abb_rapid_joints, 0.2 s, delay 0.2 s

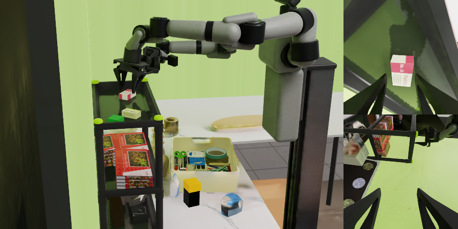R joints -10 64 6 -93 -32 -72 -1, 470 -259 430, 43 90 -11, 0 12 99, 58. L joints -86 26 -61 -60 -12 -12 -84, 590 143 468, 18 7 -98, -80 59 -10, 44. Camera 753 1793 1003, -17 -92 -35, -98 19 0
T_ROB_R: MoveAbsJ [-9.9,63.5,5.8,-93.0,-32.3,-71.8,-0.8], vmax, fine, tool0;
T_ROB_R: g_MoveTo 58.1;
T_ROB_L: MoveAbsJ [-85.9,25.6,-61.2,-59.6,-12.0,-11.8,-84.0], vmax, fine, tool0;
T_ROB_L: g_MoveTo 44.5;

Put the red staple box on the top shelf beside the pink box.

T_ROB_R: g_MoveTo 58.8;
T_ROB_L: MoveAbsJ [-93.4,32.4,-64.2,-70.3,-2.7,-5.9,-87.8], vmax, fine, tool0;
T_ROB_L: g_MoveTo 46.0;
